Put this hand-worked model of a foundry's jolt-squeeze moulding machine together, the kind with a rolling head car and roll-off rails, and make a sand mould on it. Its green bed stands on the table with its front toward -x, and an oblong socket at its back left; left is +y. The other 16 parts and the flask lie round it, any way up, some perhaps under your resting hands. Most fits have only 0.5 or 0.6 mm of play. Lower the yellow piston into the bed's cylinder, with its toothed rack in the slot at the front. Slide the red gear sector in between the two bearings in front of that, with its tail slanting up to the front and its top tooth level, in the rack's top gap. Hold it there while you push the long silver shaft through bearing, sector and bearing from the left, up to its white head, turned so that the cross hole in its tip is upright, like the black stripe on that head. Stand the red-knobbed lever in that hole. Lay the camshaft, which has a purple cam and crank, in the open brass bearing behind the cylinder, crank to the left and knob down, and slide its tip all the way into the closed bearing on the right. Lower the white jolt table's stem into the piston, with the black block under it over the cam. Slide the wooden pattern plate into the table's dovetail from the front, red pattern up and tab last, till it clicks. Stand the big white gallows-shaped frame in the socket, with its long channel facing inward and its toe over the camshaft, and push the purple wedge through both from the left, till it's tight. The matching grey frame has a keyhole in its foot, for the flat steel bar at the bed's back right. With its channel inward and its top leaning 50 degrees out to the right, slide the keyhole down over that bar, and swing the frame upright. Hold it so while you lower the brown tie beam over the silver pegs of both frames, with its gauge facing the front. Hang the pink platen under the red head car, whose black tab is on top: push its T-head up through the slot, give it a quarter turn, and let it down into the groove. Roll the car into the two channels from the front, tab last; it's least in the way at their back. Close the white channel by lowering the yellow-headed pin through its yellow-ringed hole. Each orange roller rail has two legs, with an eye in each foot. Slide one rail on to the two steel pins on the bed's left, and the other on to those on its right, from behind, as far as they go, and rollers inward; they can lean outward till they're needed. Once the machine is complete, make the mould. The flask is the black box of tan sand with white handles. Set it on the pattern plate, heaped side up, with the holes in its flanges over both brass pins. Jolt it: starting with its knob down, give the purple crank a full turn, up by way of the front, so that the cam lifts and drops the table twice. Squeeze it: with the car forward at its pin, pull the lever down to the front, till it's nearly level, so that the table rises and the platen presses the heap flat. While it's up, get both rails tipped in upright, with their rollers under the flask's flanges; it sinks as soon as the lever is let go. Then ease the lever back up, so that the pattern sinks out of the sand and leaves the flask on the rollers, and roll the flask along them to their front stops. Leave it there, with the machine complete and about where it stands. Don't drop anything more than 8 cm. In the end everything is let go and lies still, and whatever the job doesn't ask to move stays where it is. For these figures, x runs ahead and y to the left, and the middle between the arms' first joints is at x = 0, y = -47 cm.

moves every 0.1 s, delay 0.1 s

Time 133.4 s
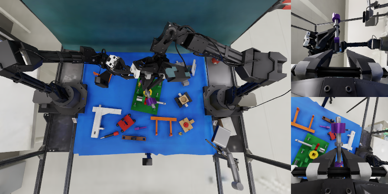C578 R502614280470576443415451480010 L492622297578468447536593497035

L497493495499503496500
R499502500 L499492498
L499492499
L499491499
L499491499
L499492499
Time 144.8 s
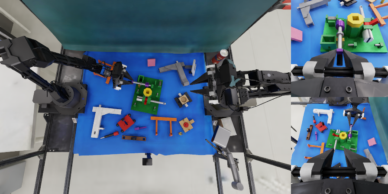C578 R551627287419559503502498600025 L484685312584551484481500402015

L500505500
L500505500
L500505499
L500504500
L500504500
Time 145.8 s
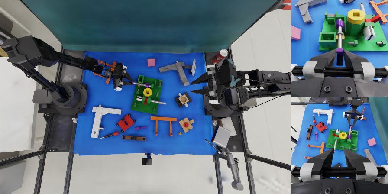C578 R551627287419559503502498600025 L484688312584551483481500402015

hold
L500500500
L501499499
L501500499
L502500500
L502499500
L503500500
L504500500
L505499500
L505499499
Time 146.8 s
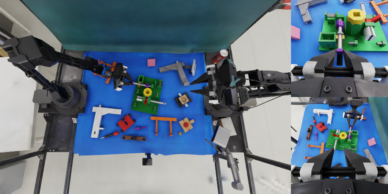C578 R551627287419559503502498600025 L485688312584552484481500402015

L506499500
L507499499
L507499499
L507499499
L507500500
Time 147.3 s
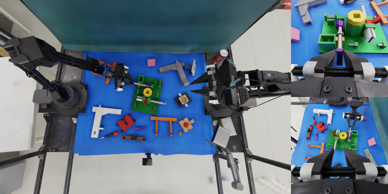C578 R551627287419559503502498600025 L486688312584551484481500402015

L508499499
L508499499
L506499499
L504499500
L503499500
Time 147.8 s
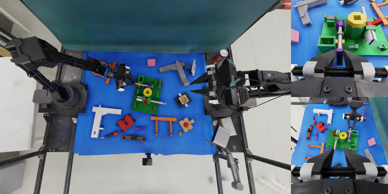C578 R551627287419559503502498600025 L488689311584551484481500402015

L503499499
L503499500
L503499500
L502499500
L502499500
L502499500
L502499500
L502499500
L503499500
L503499500
L502499500
L501500500500500500514
L501500501500500500514
L500500501500500500511
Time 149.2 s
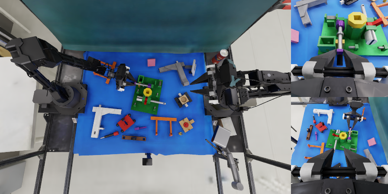C578 R551627287419559503502498600025 L489688311584551484481500402027

hold
L498501500
L498501500
L498501500
L498501500
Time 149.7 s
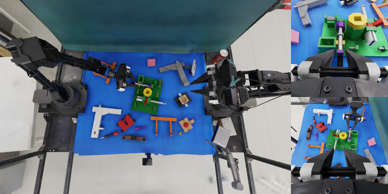C578 R551627287419559503502498600025 L489689311584552483481499402028

L498501500
hold
L498501499
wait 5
R501512502498503494505 L491495502
R503526504495506488505 L484490504
R508544508492511478500 L479479510503498499500
R513557510490515471500 L478471514507496499500
R521563513490520466500 L491458520514491498500
R529566513490521463500 L504449525520486497500
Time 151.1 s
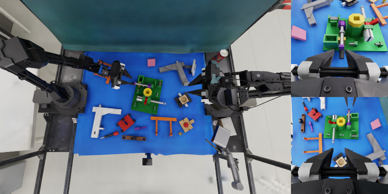C578 R554641290438578506518507598029 L482681315585552489484505401028

R536561513492523463500 L508441520519483497500
R541556513493525463500 L506438512516483497500
R542547514497528464500 L500435504511483497500
R542540517500530465500 L495435498506484497500
R538531522504532468500 L487440486500488498500
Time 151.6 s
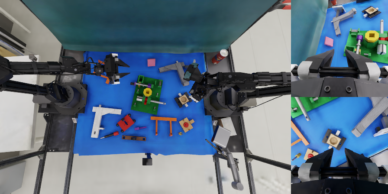C578 R568665295491599509557498582029 L481657321585548523510528404028

R533524527508534471500 L482445478496491498500
R522516536515537477500 L475453466491496500500
R514512542521537481500 L471458459486499501500
R503509551526537487500 L468466451484504503500
R496507557530536492500 L466470448485509504500
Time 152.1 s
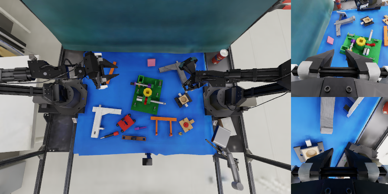C578 R578675309535592519585460535029 L469637308582551526519519404028

R495505554529530495500 L470477453487511504500
R496505547527524497500 L473482459489511504500
R499503535520516497500 L481487469492509503500
R500500526515511498500 L487488477495507502500
R502498515509506499500 L495491488498504501500
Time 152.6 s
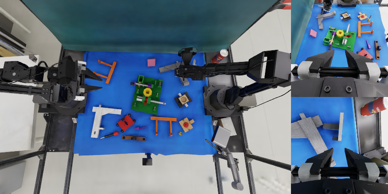C578 R575678329551579534586452483029 L455630290581558505505502400028

R504496508505503499500 L501493494
R504495503503501499500 L504495498
R505495502 L504494498
R504495502 L505494499
R505496502 L505494499
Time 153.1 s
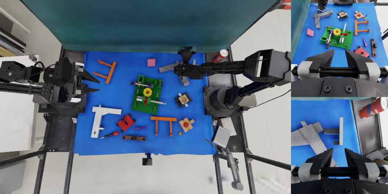C578 R574679331552577536585453478029 L453628288581558502502501400028

R504496501 L504497499
R503497501 L502499499
R502498500
R502499500
R502499500
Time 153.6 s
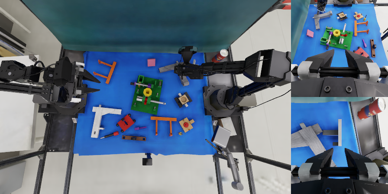C578 R575678331553577536585453477029 L454628288581558502502501400028

hold
hold
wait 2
R505507503
R508512506
R508512506
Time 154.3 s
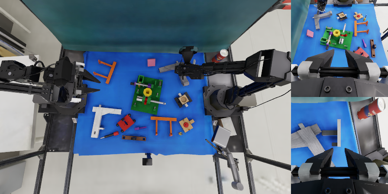C578 R577679332553577537585453476029 L454628288581558502502501400028

R507512505500500500500
R506512504
R506512504
R506510504
R505510503500499500500
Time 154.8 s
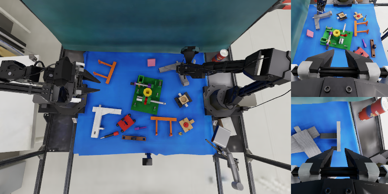C578 R579682334552577537585454476029 L454628288581558502502501400028

R505510503
R503508502
R503507501
R503506501
R502505500
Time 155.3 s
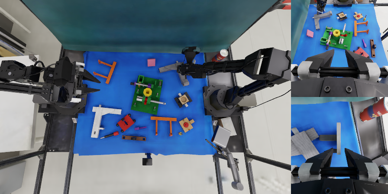C578 R581685335551578538586455476029 L454628288581558502502501400028

R501505500
R501504500
R501504500
R502504499
R501504499
R500502500
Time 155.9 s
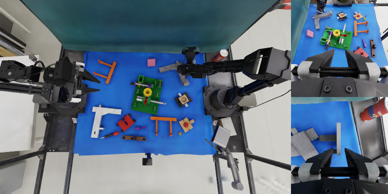C578 R581685336551577537586455476029 L454628288581558502502501400028

hold
hold
hold
hold
R500500500500500500471
R500500500500500500471
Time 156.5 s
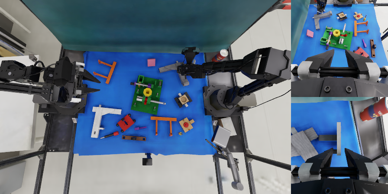C578 R581686336552577537586454477023 L454628288581558502502501400028

R500500500500500500484
R500500500500500500491
R500500500500500500491
R499499500500500500491
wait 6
R500489500
R500478500
R492471504498492503491
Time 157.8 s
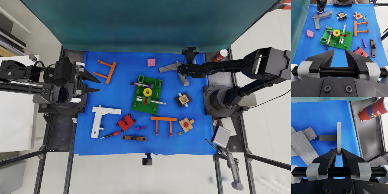C578 R582683335553577536585452477010 L454628288581558502502501400028

R485469508497485507491
R475476512496475511491
R469483514496469513491
R465484515499463512491
R463483513501460512491
